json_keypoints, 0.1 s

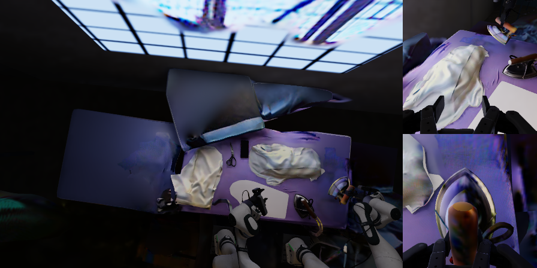R 530 -588 91, 11 -3 -99, -10 -99 1, 41. L 468 114 226, 35 -73 -59, -91 -42 -2, 64. Camera 771 601 1493, 5 0 -100, 12 -99 0
{"right": {"points": [517.0, -584.7, 210.1, 532.8, -557.4, 90.4, 526.8, -618.1, 91.3]}, "left": {"points": [426.3, 201.5, 296.8, 430.0, 96.6, 225.2, 506.2, 131.9, 226.5]}}

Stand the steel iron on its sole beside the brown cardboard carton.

{"right": {"points": [513.1, -602.2, 198.7, 528.1, -595.3, 79.4, 526.2, -615.7, 79.8]}, "left": {"points": [426.3, 201.6, 296.7, 430.0, 96.5, 225.2, 506.1, 131.9, 226.5]}}
